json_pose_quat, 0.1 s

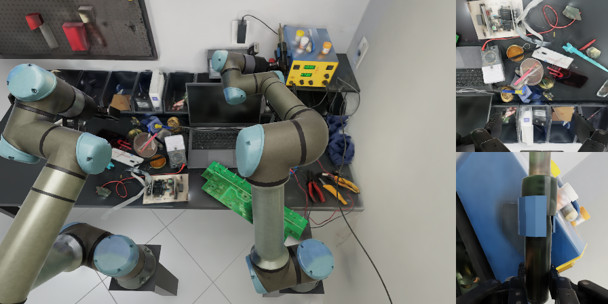R 725 -261 336, 33 -87 -36, -48 -48 73, 28. L 370 369 418, 47 1 -88, 0 100 1, 87. Camera -164 -29 1046, 55 0 -84, 1 -100 1
{"right": {"position": [0.725, -0.261, 0.336], "rotation": [0.494, 0.813, -0.126, 0.279], "gripper": 0.028}, "left": {"position": [0.370, 0.369, 0.418], "rotation": [0.241, 0.002, 0.970, 0.006], "gripper": 0.087}}

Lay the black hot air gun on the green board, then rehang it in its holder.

{"right": {"position": [0.722, -0.259, 0.335], "rotation": [0.493, 0.814, -0.125, 0.281], "gripper": 0.000}}
